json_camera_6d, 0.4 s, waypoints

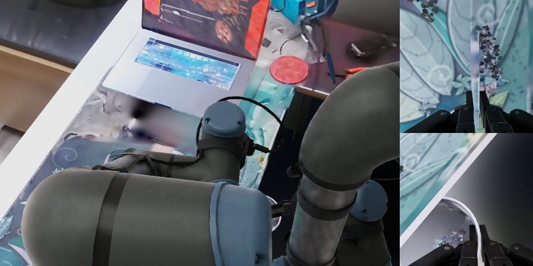R 179 178 1159, -40 19 90, 90 -11 42, 6. L 37 163 1099, -2 60 80, 90 36 -25, 10. Camera 982, 0 -61 -79
{"right": {"position": [0.179, 0.178, 1.159], "rotation": [-0.174, -0.977, 0.126, 0.901, -0.106, 0.422], "gripper": 0.006}, "left": {"position": [0.037, 0.163, 1.099], "rotation": [0.435, -0.714, 0.549, 0.900, 0.355, -0.251], "gripper": 0.010}}

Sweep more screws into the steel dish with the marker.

{"right": {"position": [0.179, 0.178, 1.159], "rotation": [-0.174, -0.977, 0.126, 0.901, -0.106, 0.422], "gripper": 0.000}, "left": {"position": [0.056, 0.169, 1.094], "rotation": [0.461, -0.703, 0.541, 0.887, 0.377, -0.267], "gripper": 0.010}}
